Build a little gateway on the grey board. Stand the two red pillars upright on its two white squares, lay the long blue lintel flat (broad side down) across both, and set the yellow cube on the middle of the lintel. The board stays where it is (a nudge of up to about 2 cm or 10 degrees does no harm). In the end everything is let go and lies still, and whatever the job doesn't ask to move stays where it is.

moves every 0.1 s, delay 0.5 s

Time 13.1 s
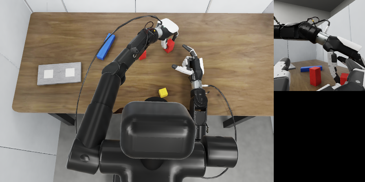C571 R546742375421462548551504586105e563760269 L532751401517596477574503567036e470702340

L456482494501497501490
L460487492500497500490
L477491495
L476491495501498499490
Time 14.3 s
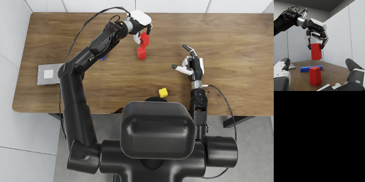C571 R546742375421462548551504586105e563760269 L496726394519596481565502576036e431700338

L470495491500496499490
L463493490501495499490
L472496495500496500490
L472498495500495500490e484504488
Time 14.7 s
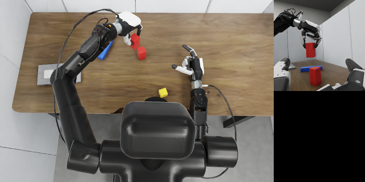C571 R546742375421462548551504586105e563760269 L485725391520596482562502578036e423702334

L469497492500495500490e481505484
L463495491501494500490
L472497495500495500490
L473498494500495500490
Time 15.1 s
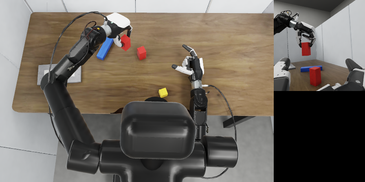C571 R546742375421462548551504586105e563760269 L474723388521596483558501582036e415702329

L469498492500495499490
L462497491500494499490
L472498495500495500490
L473498494501495500490
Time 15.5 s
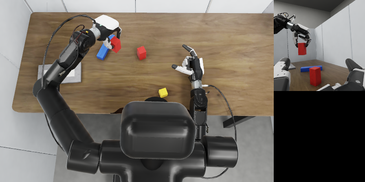C571 R546742375421462548551504586105e563760269 L463723385522596485552502585036e407703323

L470498492501494500490
L462498491501493500490
L473499495500494500490
L474499494500494500490
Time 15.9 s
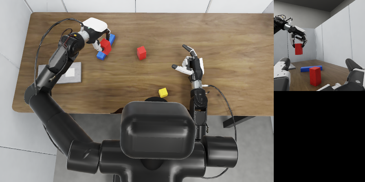C571 R546742375421462548551504586105e563760269 L452723382524596485546502589036e401703317

L470499492501494500490
L462499491501492500490
L473500495501494500490
L474500494500494500490
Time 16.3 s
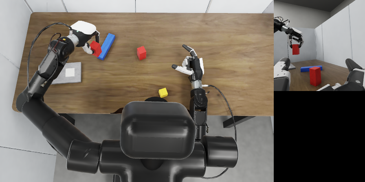C571 R546742375421462548551504586105e563760269 L442723379524596487540502592036e394703310

L470501493500493499490
L462501492501491500490
L473501494501494500490
L474502494500494500490e495505484
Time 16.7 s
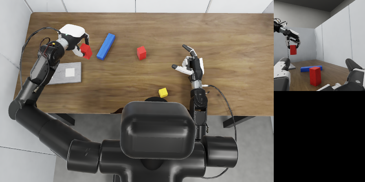C571 R546742375421462548551504586105e563760269 L431724376525596489532502595036e389702303

L469503493501493500490e494506482
L463503492501491500490
L475504493500494500490
L474503494500493500490
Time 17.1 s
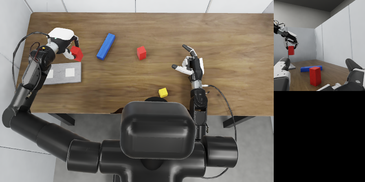C571 R546742375421462548551504586105e563760269 L421725373526596492523502597036e386702296

L469504493501492500490
L463506492501490500490e497507481
L475505494500493500490e500509489
L477507494500493500490
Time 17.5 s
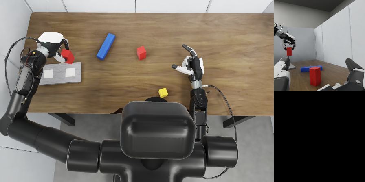C571 R546742375421462548551504586105e563760269 L410727371527596494514503599036e384703290

L474511492500493499490
L465512491500491500490
L475509494500493500490
L479512495501494500490e504515493
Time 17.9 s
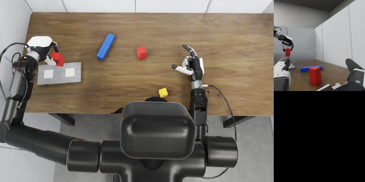C571 R546742375421462548551504586105e563760269 L399729368527596498503502600035e382704284

L480516496501494500490e507519493
L482518496501494499490
L485518495500495499490
L490509498
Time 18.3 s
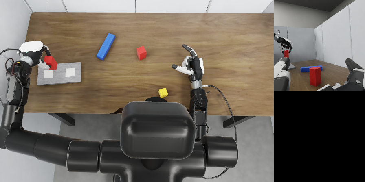C571 R546742375421462548551504586105e563760269 L390734365528596499494503600035e382707280

L495508499
L498508501e506512501
L499509501e508514502
L500509500
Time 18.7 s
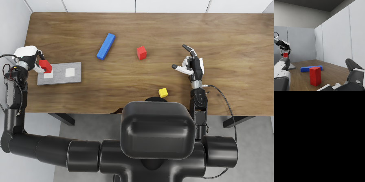C571 R546742375421462548551504586105e563760269 L383740363527596502487502599035e383712277

L499507500500499499490
L498506500
L498505501
L499506501
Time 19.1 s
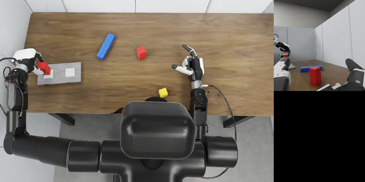C571 R546742375421462548551504586105e563760269 L382744364527596503486501599035e385714277

L500504501e505508501
Le504507502
hold
L500497501
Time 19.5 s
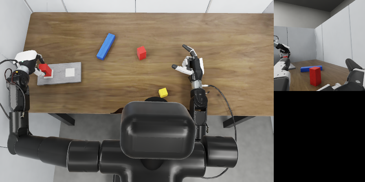C571 R546742375421462548551504586105e563760269 L382747363528596503485502599035e386717277

L499497500
L499498500
hold
hold
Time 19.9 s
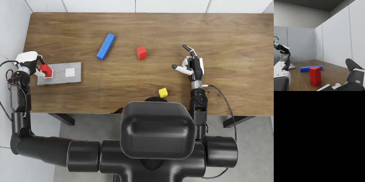C571 R546742375421462548551504586105e563760269 L382748363528596503485501599035e387719277

hold
L499502501
L498504501
L498506501
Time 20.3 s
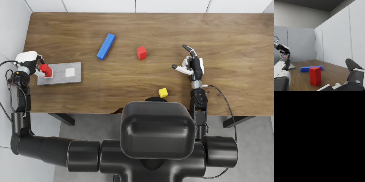C571 R546742375421462548551504586105e563760269 L381748363528596503485501599035e387719277

L499507501
L500505501501499499540
L501502501501500499540
L501501500500500500523
L500501500500500500507
L500501500500500500505
